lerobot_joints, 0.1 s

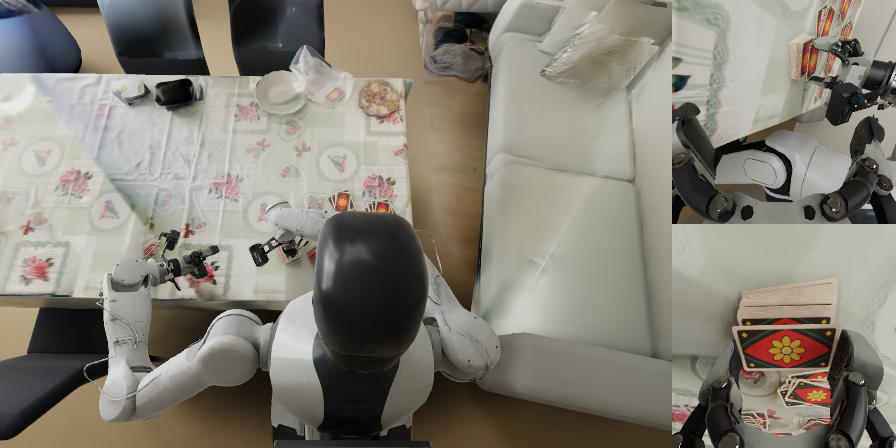R joints -6 -114 -14 -48 -18 -41 68, 334 201 38, -4 9 -100, 88 48 1, 81. L joints 128 -37 -127 -94 -32 -5 -76, 270 424 115, 39 -72 -58, 28 -50 82, 120. Camera -16 34 1228, 35 0 -94, 1 -100 0
{"right_j1.pos": -6.2, "right_j2.pos": -114.2, "right_j3.pos": -14.5, "right_j4.pos": -48.4, "right_j5.pos": -17.5, "right_j6.pos": -41.0, "right_j7.pos": 67.9, "right_grip.pos": 68, "left_j1.pos": 127.6, "left_j2.pos": -36.6, "left_j3.pos": -127.5, "left_j4.pos": -93.6, "left_j5.pos": -31.8, "left_j6.pos": -4.9, "left_j7.pos": -76.0, "left_grip.pos": 100}

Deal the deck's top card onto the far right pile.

{"right_j1.pos": -5.8, "right_j2.pos": -113.1, "right_j3.pos": -13.9, "right_j4.pos": -49.9, "right_j5.pos": -17.0, "right_j6.pos": -40.4, "right_j7.pos": 68.6, "right_grip.pos": 65, "left_j1.pos": 127.6, "left_j2.pos": -36.6, "left_j3.pos": -127.5, "left_j4.pos": -93.6, "left_j5.pos": -31.8, "left_j6.pos": -4.9, "left_j7.pos": -76.0, "left_grip.pos": 100}
